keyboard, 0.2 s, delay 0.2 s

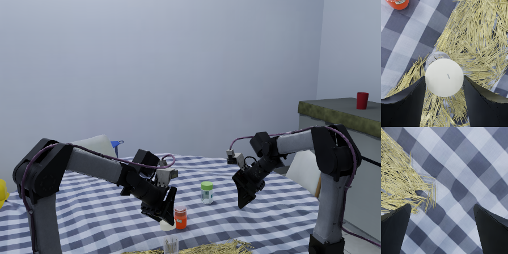R 185 553 1217, -60 75 26, 41 1 91, 83. L -77 560 1086, 55 67 49, 75 -15 -65, 49. Camera 676, 0 23 97, 100 0 0

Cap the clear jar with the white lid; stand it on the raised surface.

L> a1 f3 s2 i1 j2 x43
